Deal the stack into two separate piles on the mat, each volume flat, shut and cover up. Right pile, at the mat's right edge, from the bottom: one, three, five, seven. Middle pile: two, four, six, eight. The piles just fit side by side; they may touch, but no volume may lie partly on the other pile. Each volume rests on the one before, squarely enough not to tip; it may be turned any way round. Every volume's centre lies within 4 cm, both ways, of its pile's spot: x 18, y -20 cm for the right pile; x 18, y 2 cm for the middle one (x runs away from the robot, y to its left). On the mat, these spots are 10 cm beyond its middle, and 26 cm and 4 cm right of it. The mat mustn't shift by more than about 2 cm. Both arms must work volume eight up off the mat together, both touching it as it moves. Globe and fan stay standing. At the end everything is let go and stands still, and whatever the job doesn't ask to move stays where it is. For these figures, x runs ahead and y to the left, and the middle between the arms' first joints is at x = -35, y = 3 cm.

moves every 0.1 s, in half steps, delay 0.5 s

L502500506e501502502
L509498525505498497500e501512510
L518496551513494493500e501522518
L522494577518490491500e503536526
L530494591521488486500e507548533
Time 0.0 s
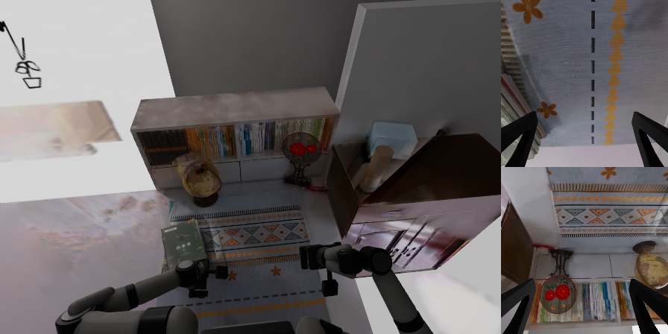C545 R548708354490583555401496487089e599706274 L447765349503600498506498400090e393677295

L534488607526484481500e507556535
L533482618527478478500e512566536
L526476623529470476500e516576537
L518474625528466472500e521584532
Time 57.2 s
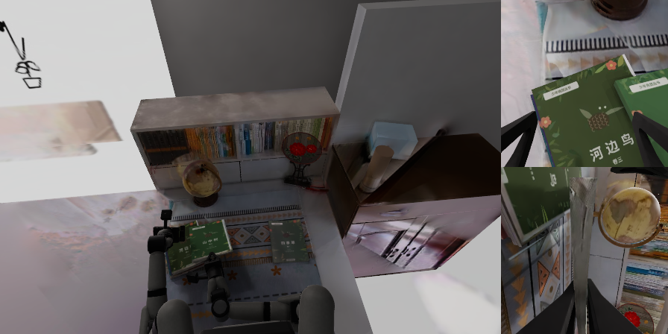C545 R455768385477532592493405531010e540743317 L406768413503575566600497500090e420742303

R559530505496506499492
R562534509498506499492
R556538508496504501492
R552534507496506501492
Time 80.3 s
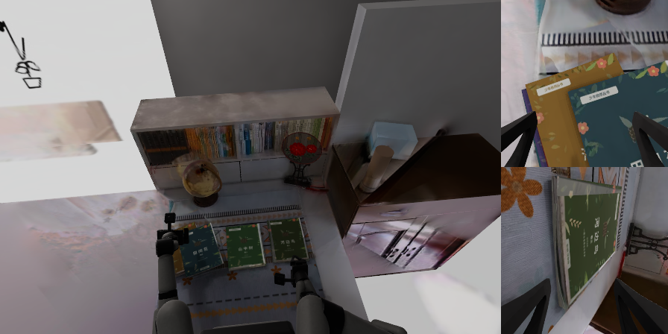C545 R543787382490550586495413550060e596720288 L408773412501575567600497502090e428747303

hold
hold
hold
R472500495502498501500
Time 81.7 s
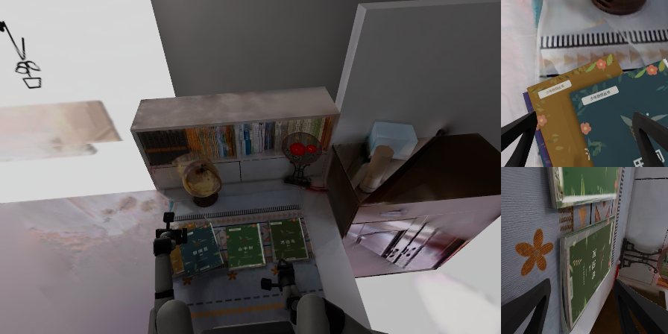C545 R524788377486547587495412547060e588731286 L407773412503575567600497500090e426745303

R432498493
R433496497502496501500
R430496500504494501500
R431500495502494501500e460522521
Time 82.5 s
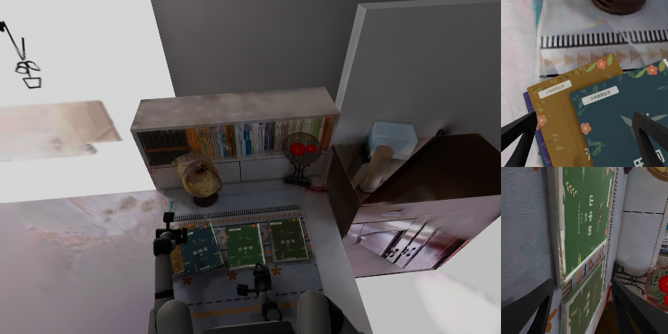C545 R498787375480541589492409540055e574743290 L407773412503575567600497500090e426745303

R427500498502494501500
R431500497
R429498496502494501500
R427500498504494501500
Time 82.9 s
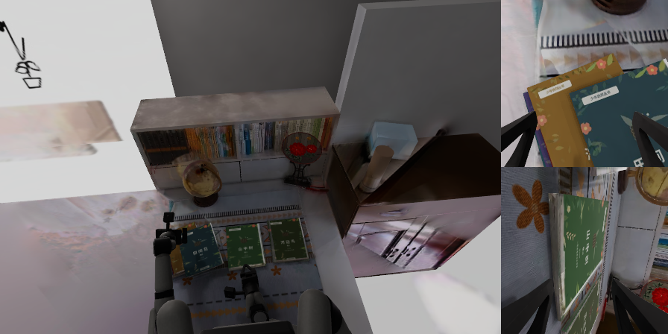C545 R484787374477538589492408537055e565747293 L407773412503575567600497500090e426745303

R429502498504494501500
R425498497504494501500
R425498497504494501500
R428498494505494503500
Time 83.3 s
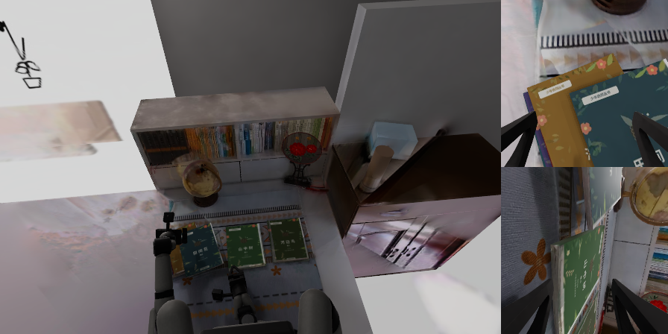C545 R472788373474536589491407535055e555751295 L407773412503575567600497500090e426745303

R453496496503496503500
R462498496502496501500
R464500497
R462500496
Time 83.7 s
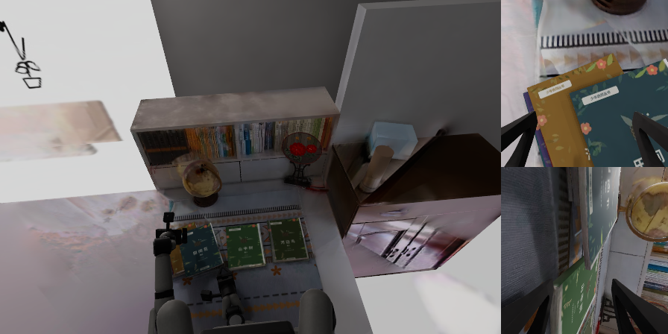C545 R459789374472535590490406533055e545753296 L407773412503575567600497500090e426745303

R466496496502496501500
R472496497
R478498495
R478498495502496501500
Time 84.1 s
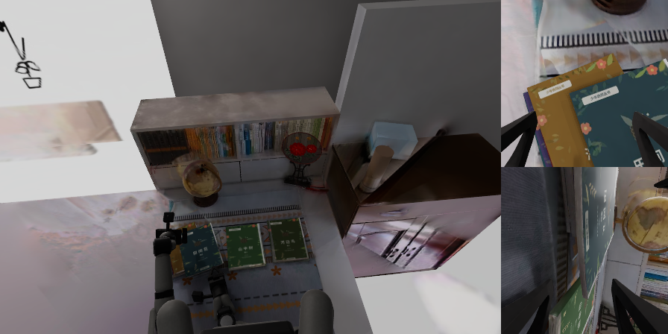C545 R452790373470533590490406531055e538754297 L407773412503575567600497500090e426745303

R481498497
R483500498
R483498498
R485496498
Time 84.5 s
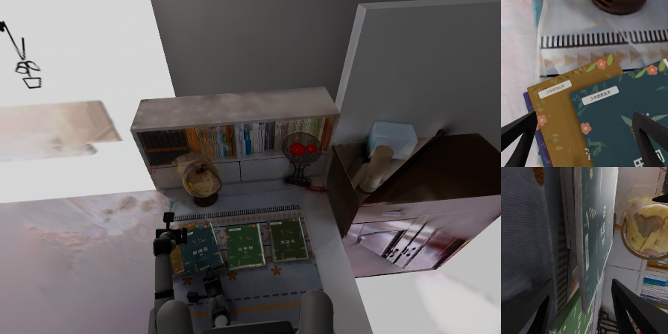C545 R447790374470532590490405531055e534754297 L407773412503575567600497500090e426745303

R491496498
R495500497
R495500497
R495500497
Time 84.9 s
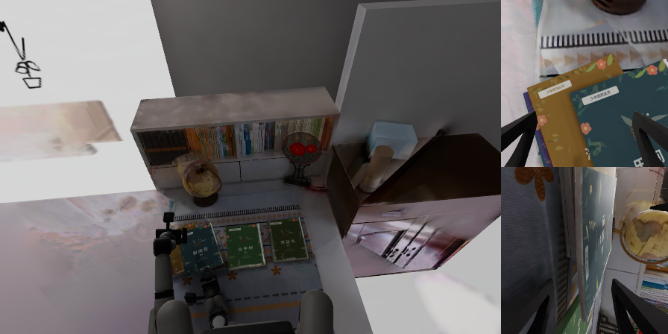C545 R444790373468532589490405530055e532754297 L407773412503575567600497500090e426745303

R496498499
hold
hold
hold
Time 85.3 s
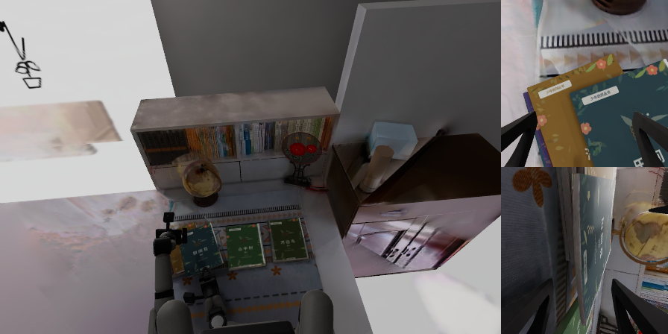C545 R444790373468532589490405530055e531754297 L407773412503575567600497500090e426745303

R489500528
R477500556
R488494549
R490486540
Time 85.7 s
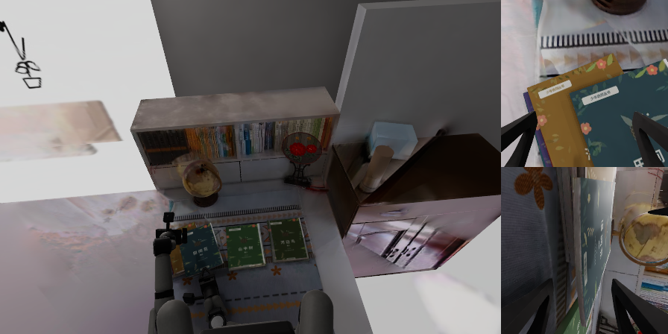C545 R443790373468531589490405530055e529754298 L407773412503575567600497500090e426745303

R490498534
R493494527500500500483
R499482519502502501483
R500474508500500500479
R502466508500500500489
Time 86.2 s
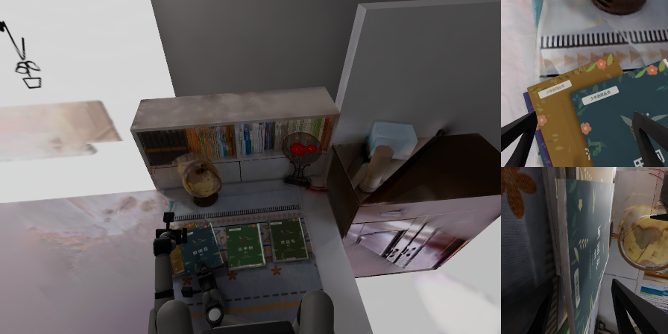C545 R440790380467531589489405529055e526753300 L407773412503575567600497500090e426745303

R500452508501500502481
R502450508500502500488
R502448506500500500481
R502448506502500499488
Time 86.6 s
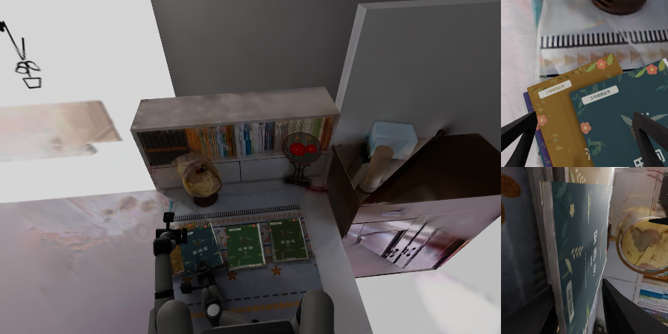C545 R439789383467531589489405529032e525752302 L407773412503575567600497500090e426745303

R503456503499500498492
R504458499498500499493
R503466503500500500494
R502476506
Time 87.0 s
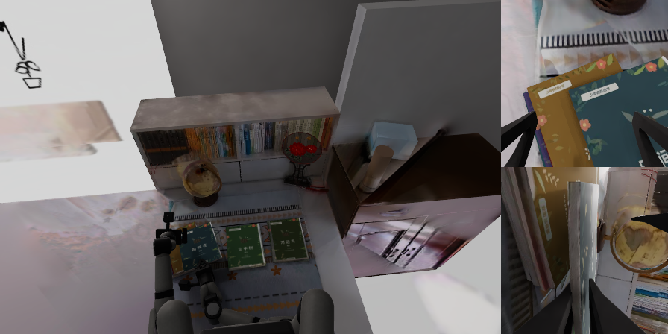C545 R438779384467530589490405529009e527751304 L407773412503575567600497500090e426745303

R501486504
R501486504
R499484504
R499484504
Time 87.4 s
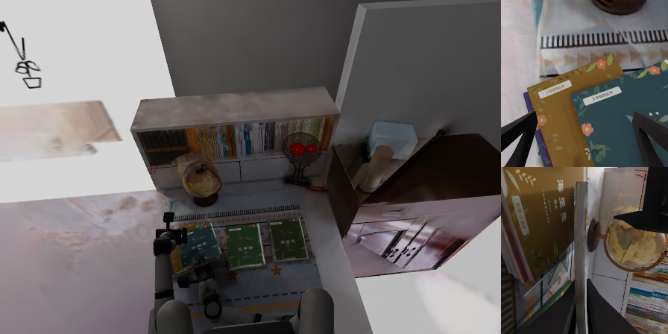C545 R439774383467533588489406531008e529750307 L407773412503575567600497500090e426745303

R499488502
R499492502
R498496501
hold
hold
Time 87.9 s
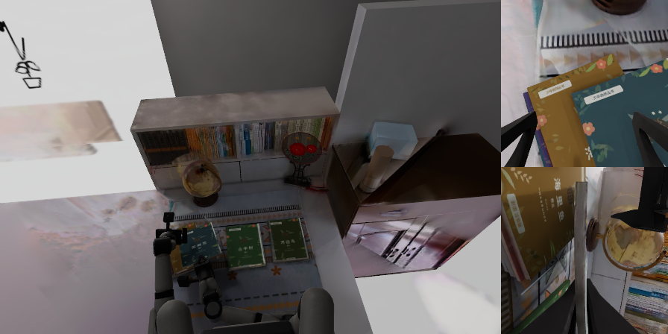C545 R439773384467532589489405530008e529750307 L407773412503575567600497500090e426745303

hold
R530498505501506502494
R560500507500510500494
R564508508499510498494
R566516508499510496494
R573512510499512498494
R563508512500512500494
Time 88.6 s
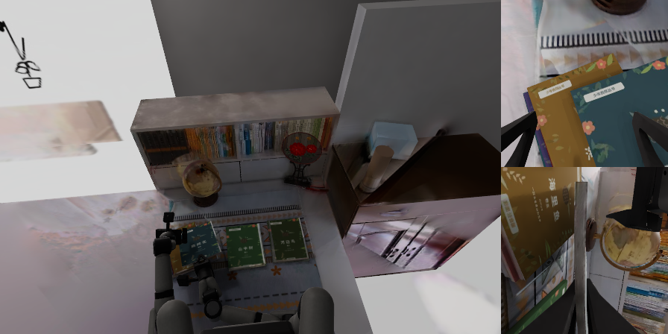C545 R440771384468531589490405530008e531750307 L407773412503575567600497500090e426745303

R565514510499510498494
R570512508498510501494
R560512509500510500494
R563518510499510498494 L480516509500486500500
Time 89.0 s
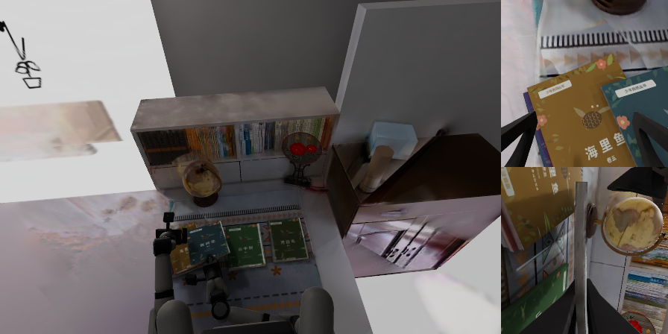C545 R452771385474531591492405530008e538750306 L407773412503575567600497500090e426745303

R566516508500508500494 L462534520500472500500
R565514510500508500494 L468534519500472500500
R567522509499508498494 L474532519499476498500
R568522509500508500494 L464534522500472500500
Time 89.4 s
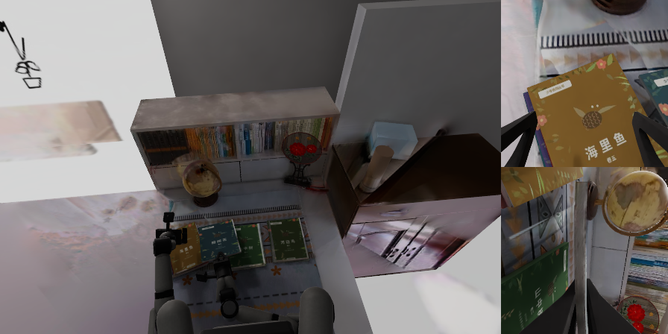C545 R464772387480531593493405530008e545750304 L407773412503575567600497500090e428746304

R560518509500508500494 L470524518501476502500
R551526505499506498494e525494493 L477532516500478500500
R542524503500506500494e521496492 L468540519500474500500
R536524505499506498494 L488540509500484500500
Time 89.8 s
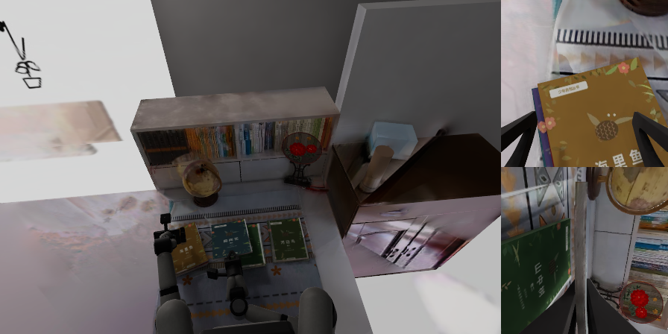C545 R475774389484531594496405531008e551750302 L401780416493575566598495517090e433745308

R526522506501506498494 L519536501
R510524499 L525530491
R511526501 L524532481
R508526498496502501514 L529524478
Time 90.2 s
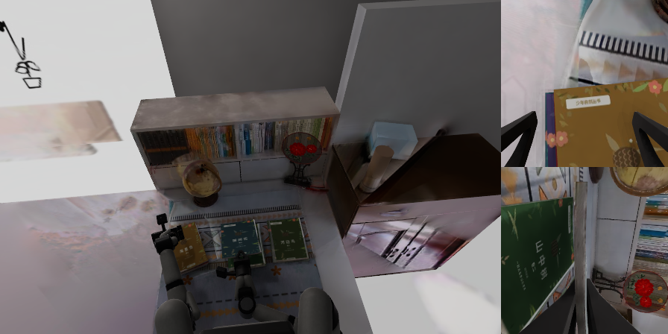C545 R484778390488532594497405532008e556749300 L393787419480574564594495535090e439744314

R507522496492502500510 L532514481
R506524492485502500523 L537514482
R505532486479500497515 L534514481
R505536488474500496524 L538514480
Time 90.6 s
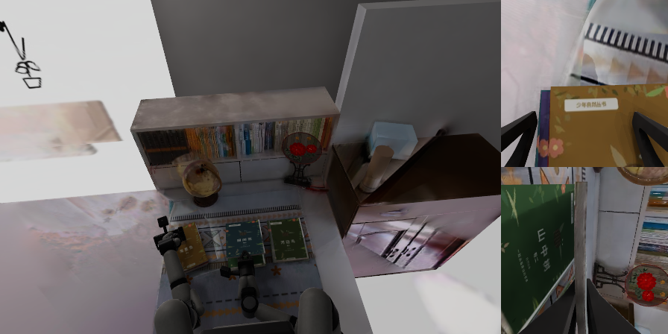C545 R487780391491531595497405531008e556750299 L396792419480574564593494536090e442744315

R505542488472500497517 L540514479
R507536496472500497523 L540514479
R506532498472500497516 L541514481
R509520471483500498509 L537516482
